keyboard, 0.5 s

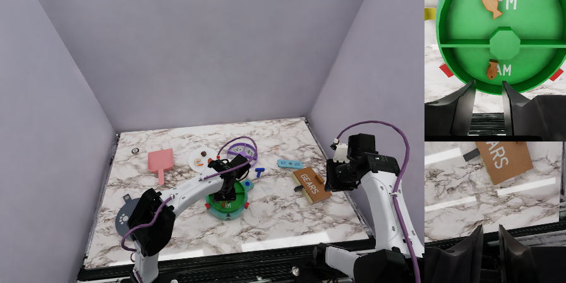R 414 678 360, 4 91 41, 100 0 -8, 20. L 27 778 363, -3 95 32, 100 1 5, 33. Camera 882, -2 76 65, 100 2 0

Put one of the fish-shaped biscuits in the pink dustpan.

L> a1 f23 s1 x1
